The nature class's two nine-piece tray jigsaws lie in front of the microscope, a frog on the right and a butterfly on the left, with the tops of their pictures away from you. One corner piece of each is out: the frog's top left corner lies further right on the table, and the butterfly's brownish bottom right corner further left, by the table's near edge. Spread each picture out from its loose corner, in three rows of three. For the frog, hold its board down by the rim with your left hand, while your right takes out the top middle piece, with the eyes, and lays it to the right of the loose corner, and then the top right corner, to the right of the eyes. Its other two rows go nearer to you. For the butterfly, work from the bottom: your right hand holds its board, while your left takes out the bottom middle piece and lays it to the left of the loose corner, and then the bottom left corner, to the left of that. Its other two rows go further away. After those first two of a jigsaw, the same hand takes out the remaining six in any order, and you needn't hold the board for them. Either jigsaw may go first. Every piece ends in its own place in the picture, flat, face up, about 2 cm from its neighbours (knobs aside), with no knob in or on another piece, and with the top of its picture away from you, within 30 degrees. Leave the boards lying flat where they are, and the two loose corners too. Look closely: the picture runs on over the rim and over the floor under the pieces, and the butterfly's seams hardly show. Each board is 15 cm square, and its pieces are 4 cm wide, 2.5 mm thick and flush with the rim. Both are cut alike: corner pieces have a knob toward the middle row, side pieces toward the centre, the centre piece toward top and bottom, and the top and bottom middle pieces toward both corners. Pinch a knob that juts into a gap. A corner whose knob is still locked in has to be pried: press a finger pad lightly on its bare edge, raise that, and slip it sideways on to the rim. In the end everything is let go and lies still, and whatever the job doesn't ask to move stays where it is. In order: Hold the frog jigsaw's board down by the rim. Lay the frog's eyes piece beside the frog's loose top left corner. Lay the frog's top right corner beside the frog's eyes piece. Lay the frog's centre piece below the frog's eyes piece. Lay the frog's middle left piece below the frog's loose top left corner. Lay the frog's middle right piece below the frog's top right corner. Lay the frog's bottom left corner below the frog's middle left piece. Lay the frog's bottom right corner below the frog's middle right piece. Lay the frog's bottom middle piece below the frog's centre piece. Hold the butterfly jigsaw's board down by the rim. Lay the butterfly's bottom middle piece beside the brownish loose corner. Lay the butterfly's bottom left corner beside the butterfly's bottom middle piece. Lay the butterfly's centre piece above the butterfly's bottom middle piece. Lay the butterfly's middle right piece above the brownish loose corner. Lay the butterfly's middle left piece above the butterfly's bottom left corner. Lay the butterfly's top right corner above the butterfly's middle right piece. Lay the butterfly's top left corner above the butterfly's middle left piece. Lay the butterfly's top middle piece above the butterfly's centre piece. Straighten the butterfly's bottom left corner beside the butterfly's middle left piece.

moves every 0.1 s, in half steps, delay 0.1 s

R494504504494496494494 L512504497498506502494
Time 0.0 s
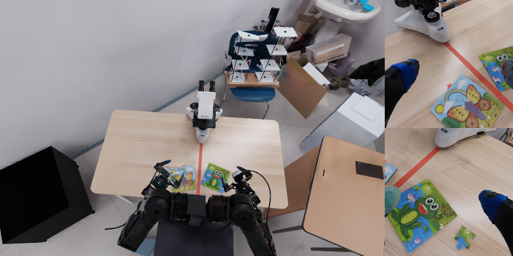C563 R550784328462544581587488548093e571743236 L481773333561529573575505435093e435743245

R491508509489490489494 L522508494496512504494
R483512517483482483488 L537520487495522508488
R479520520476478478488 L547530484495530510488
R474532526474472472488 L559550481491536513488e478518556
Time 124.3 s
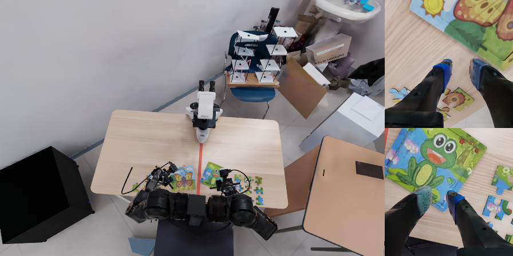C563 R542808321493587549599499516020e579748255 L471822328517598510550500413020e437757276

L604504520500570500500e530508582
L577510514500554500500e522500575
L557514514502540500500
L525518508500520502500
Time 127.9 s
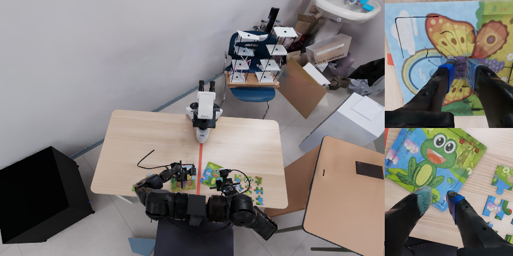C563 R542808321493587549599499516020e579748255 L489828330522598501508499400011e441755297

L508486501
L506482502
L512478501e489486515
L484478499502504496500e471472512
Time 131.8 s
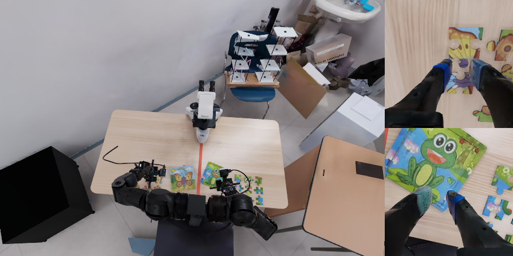C563 R542808321493587549599499516020e579748255 L448823329518598499496500400020e421736294

L642496499500488494500
L637500502500486498500
L608512498500488498500
L584518500500492496500
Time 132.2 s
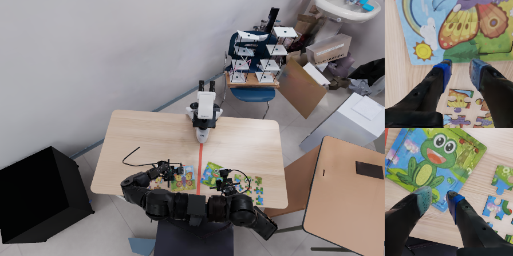C563 R542808321493587549599499516020e579748255 L478822330521598502505501400020e429745297

L538522497
L506522496
L492518497
L494514494
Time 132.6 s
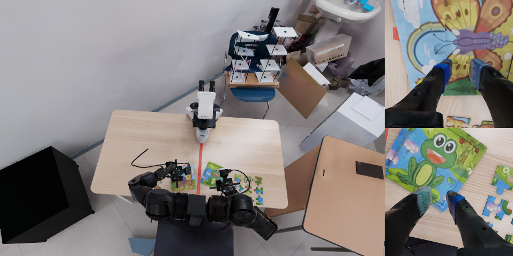C563 R542808321493587549599499516020e579748255 L482826331520598502508500400020e434749299

L496508494
L500504494
L500504494
L500504496
L500504496
L498502496
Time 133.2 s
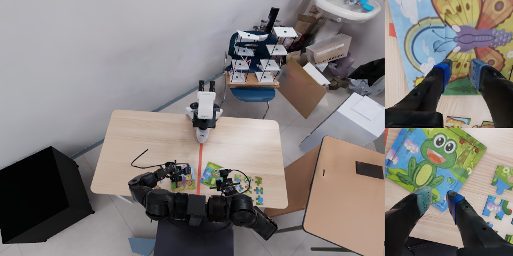C563 R542808321493587549599499516020e579748255 L481826330520598502508500400020e434749299

L498502496
hold
hold
hold
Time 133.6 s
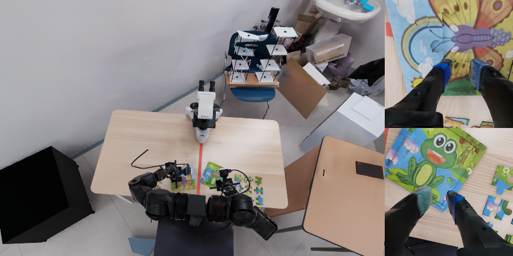C563 R542808321493587549599499516020e579748255 L481827330520598501508499400020e435750298

hold
L504502498
L508504493500502500500
L508504493
L504504496
L502506500
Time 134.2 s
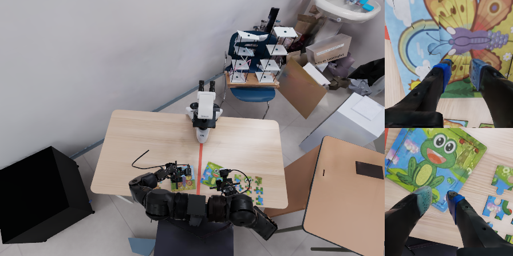C563 R542808321493587549599499516020e579748255 L482827329520598501508500400020e435750298

L500508498
L500508498
L500506498
hold
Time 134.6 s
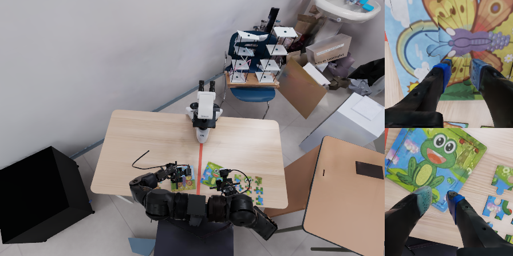C563 R542808321493587549599499516020e579748255 L482828329520598501508500400020e435750298

hold
hold
L500502500500500500494
L500502500500500500494
L500502500500500500490
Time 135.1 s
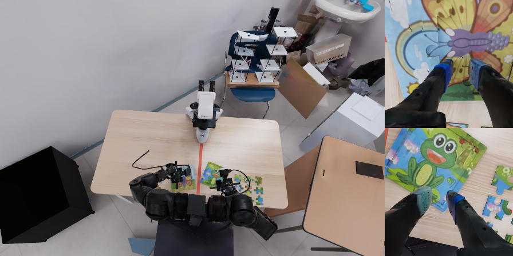C563 R542808321493587549599499516020e579748255 L482828329520598501507500400017e435750298

L498502500500500502491
L496502500500500502493
L496502500500500502495
L496502500500500502495
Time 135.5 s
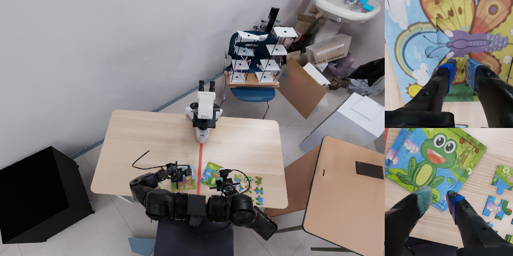C563 R542808321493587549599499516020e579748255 L483828329521598501507499400011e436750298

L502494500502502500504
L508488499502502498500
L508484499
L506482500
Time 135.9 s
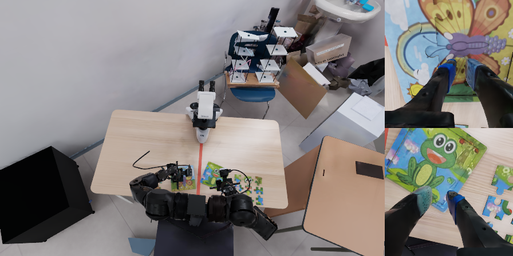C563 R542808321493587549599499516020e579748255 L484827328521598501506500400011e435750298

L480480502500502498500
L458478503500504498500
L422482504500506500500
L406486503500508500500
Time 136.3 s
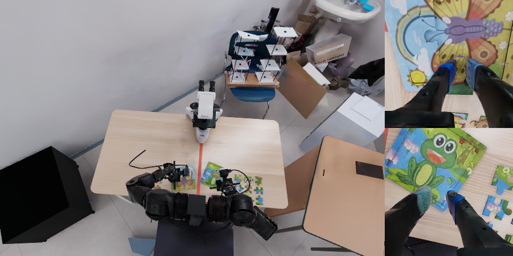C563 R542808321493587549599499516020e579748255 L476824328523597500504499400011e430746297

L378490503500508504500
L368492504500508502500
L356496503498508504500
L356498503498508504500
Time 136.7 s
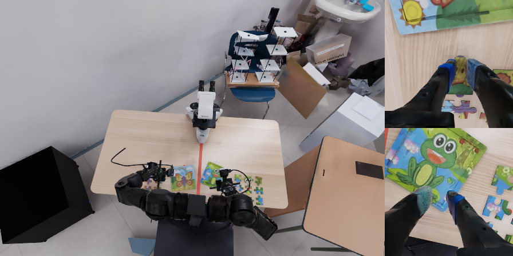C563 R542808321493587549599499516020e579748255 L451824328522598499496500400011e422737294

L372500504498506502500
L380504503498502504500
L408508505500502502500
L430510505
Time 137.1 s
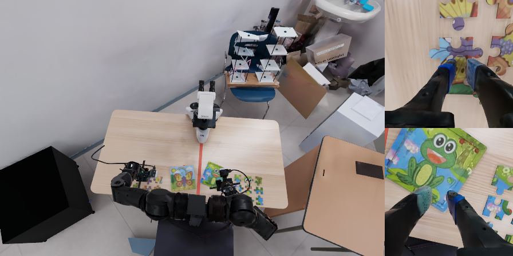C563 R542808321493587549599499516020e579748255 L429824328521598497491499400011e420734294

L468512506
L492512507
L505508508e508516495
L502504506e506514494
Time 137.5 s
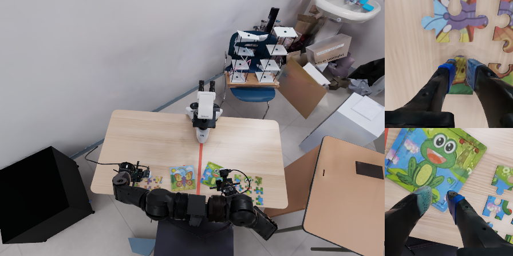C563 R542808321493587549599499516020e579748255 L422827329519598498491499400011e422735295

hold
hold
hold
hold
